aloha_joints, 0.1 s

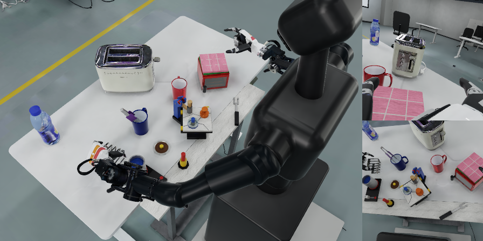R joints -6 -18 88 89 -73 -15 5, 458 -357 227, 78 63 -1, 61 -75 24, 105, tips -14 68 200, -17 196 211, -23 117 143, -43 121 142, -62 127 142. L joints -41 29 -39 -35 77 -9 -13, 536 324 81, 13 -71 -69, 98 18 0, 88, tips -1 94 182, 5 204 188, 14 135 130, 34 139 128, 53 146 127. Camera -84 644 1135, 37 -46 -81, -78 -63 0
[-0.714, 0.501, -0.680, -0.608, 1.346, -0.149, -0.236, 0.92, -0.001, 0.094, 0.182, 0.005, 0.204, 0.188, 0.014, 0.135, 0.130, 0.034, 0.139, 0.128, 0.053, 0.146, 0.127, -0.106, -0.309, 1.539, 1.551, -1.280, -0.254, 0.080, 1.00, -0.014, 0.068, 0.200, -0.017, 0.196, 0.211, -0.023, 0.117, 0.143, -0.043, 0.121, 0.142, -0.062, 0.127, 0.142]

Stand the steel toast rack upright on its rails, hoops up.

[-0.707, 0.544, -0.687, -0.657, 1.342, -0.164, -0.218, 1.00, -0.001, 0.095, 0.183, 0.005, 0.203, 0.188, 0.014, 0.135, 0.130, 0.034, 0.139, 0.128, 0.053, 0.146, 0.127, -0.106, -0.309, 1.539, 1.551, -1.280, -0.254, 0.080, 1.00, -0.014, 0.068, 0.200, -0.017, 0.196, 0.211, -0.023, 0.117, 0.143, -0.043, 0.121, 0.142, -0.062, 0.127, 0.142]
